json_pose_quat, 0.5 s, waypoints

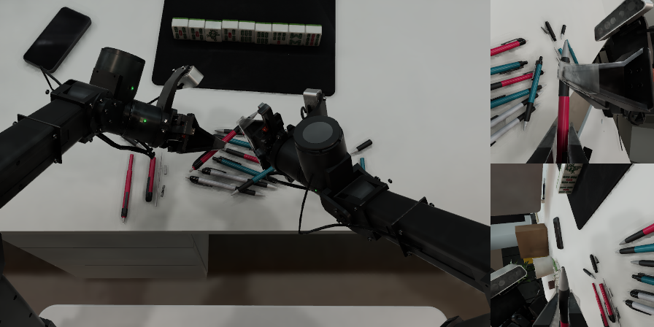R 349 -2 139, 65 64 -42, -30 -29 -91, 10. L 318 47 140, -6 -87 -48, -40 -42 81, 10. Camera 0 1 850, 37 0 -93, 0 -100 0
{"right": {"position": [0.349, -0.002, 0.139], "rotation": [0.499, -0.776, 0.326, -0.207], "gripper": 0.010}, "left": {"position": [0.318, 0.047, 0.140], "rotation": [0.502, 0.840, -0.191, 0.078], "gripper": 0.010}}

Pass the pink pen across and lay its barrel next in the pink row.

{"right": {"position": [0.349, -0.002, 0.140], "rotation": [0.500, -0.777, 0.323, -0.205], "gripper": 0.022}, "left": {"position": [0.317, 0.045, 0.141], "rotation": [0.505, 0.838, -0.193, 0.073], "gripper": 0.000}}
